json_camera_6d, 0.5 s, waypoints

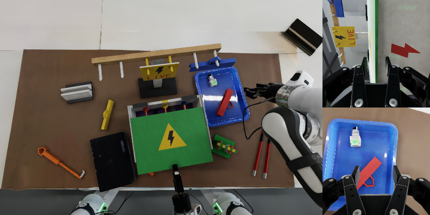R 423 -92 688, -14 -29 95, 96 -28 6, 59. L 59 259 646, -18 -94 29, 0 29 96, 40. Camera 866, 2 -15 -99
{"right": {"position": [0.423, -0.092, 0.688], "rotation": [-0.245, -0.917, -0.316, 0.959, -0.277, 0.060], "gripper": 0.059}, "left": {"position": [0.059, 0.259, 0.646], "rotation": [0.984, -0.170, 0.048, 0.004, 0.290, 0.957], "gripper": 0.040}}

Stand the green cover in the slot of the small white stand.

{"right": {"position": [0.423, -0.092, 0.688], "rotation": [-0.245, -0.917, -0.316, 0.959, -0.277, 0.060], "gripper": 0.060}, "left": {"position": [0.061, 0.252, 0.647], "rotation": [0.986, -0.162, 0.045, 0.002, 0.282, 0.960], "gripper": 0.000}}
